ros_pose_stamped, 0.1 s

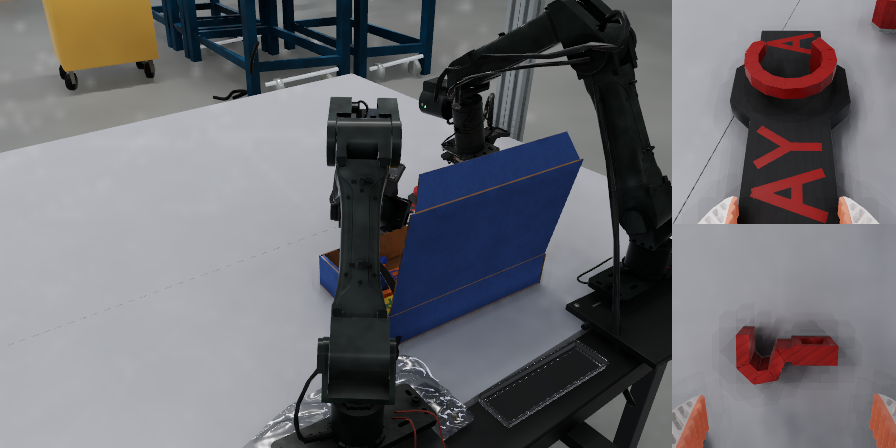R 377 -276 50, 0 -23 -97, -100 4 0, 66. L 410 -118 17, 29 -86 -42, -95 -31 -1, 39. Camera -404 589 625, 71 -48 -51, -56 -83 0
right_pose: {position: {x: 0.3771, y: -0.2758, z: 0.0503}, orientation: {x: 0.689, y: -0.716, z: 0.080, w: 0.080}}
right_gripper: {position: 0.0660}
left_pose: {position: {x: 0.4104, y: -0.1183, z: 0.0168}, orientation: {x: 0.680, y: -0.497, z: 0.439, w: 0.314}}
left_gripper: {position: 0.0393}

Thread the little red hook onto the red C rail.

right_pose: {position: {x: 0.3763, y: -0.2911, z: 0.0375}, orientation: {x: 0.678, y: -0.723, z: 0.090, w: 0.098}}
right_gripper: {position: 0.0666}
left_pose: {position: {x: 0.4104, y: -0.1183, z: 0.0168}, orientation: {x: 0.680, y: -0.496, z: 0.439, w: 0.314}}
left_gripper: {position: 0.0289}
